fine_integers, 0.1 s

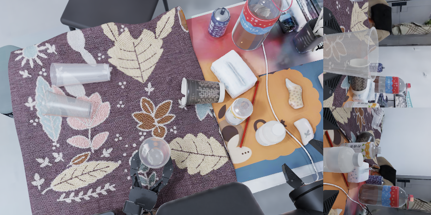R 144 -366 110, 91 37 -18, 37 -93 0, 108. L 259 27 78, 84 -53 -11, -53 -85 1, 71. Camera 159 40 1030, 23 -7 -97, -30 -95 0
14356,-36588,11029,-21972,-4282,-18415,10780,25915,2677,7791,20134,-5690,17992,7130

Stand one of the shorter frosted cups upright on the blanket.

14354,-36602,11027,-21962,-4270,-18429,10744,25841,2557,7765,20106,-5704,17992,7149
